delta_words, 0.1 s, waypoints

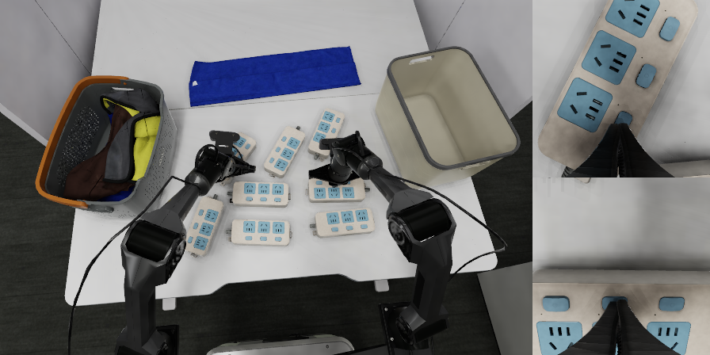R 184 962 368, 1 100 -1, 100 -1 3, 0. L -123 952 416, 4 93 36, 99 1 -13, 0. Camera 1004, -2 93 37, 100 2 0

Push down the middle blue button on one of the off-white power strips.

R left 1 down 8 near 1 tipnear 1 L right 11 up 37 away 22 tipaway 4 cw 1 tipright 1
